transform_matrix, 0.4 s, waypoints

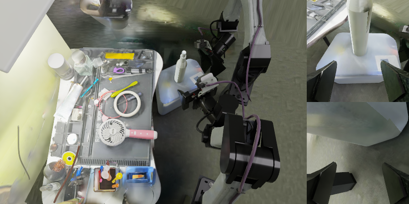R 120 -306 -182, 34 88 -34, 47 -47 -75, 83. L 179 -132 22, 76 -61 -23, -63 -78 -1, 79. Camera 189 193 814, 11 -27 -96, -93 -37 0
right matrix: 0.818 0.466 0.337 0.120 -0.093 -0.471 0.877 -0.306 0.567 -0.749 -0.342 -0.182; gripper: 0.083
left matrix: 0.169 -0.631 0.757 0.179 -0.150 -0.776 -0.613 -0.132 0.974 -0.010 -0.226 0.022; gripper: 0.079

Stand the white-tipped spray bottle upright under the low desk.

right matrix: 0.829 0.446 0.338 0.118 -0.137 -0.425 0.895 -0.299 0.543 -0.788 -0.291 -0.169
left matrix: 0.168 -0.631 0.757 0.179 -0.149 -0.776 -0.613 -0.132 0.975 -0.010 -0.224 0.022; gripper: 0.078
